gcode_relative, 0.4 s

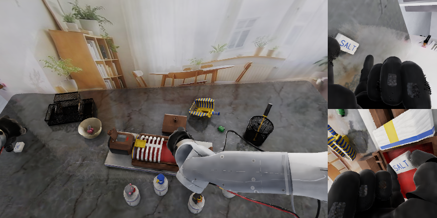R 460 -80 54, 6 -12 -99, -98 -20 -3, 37, tips -21 -125 218, -5 -166 202, -6 -114 116, 1 -118 100, 4 -112 83. L 512 597 59, -9 37 -92, 99 10 -5, 52, tips -30 135 200, -20 197 194, -14 134 98, -5 130 90, 3 129 80. Camera 93 -19 711, 66 1 -75, -1 -100 -2

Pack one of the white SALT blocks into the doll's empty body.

T1 G91 G1 X-0.1 Y-0.6 Z-5.9 A0.0 B0.0 C0.0 S37.3
T2 G91 G1 X0.0 Y0.0 Z0.0 A0.0 B0.0 C0.0 S54.4
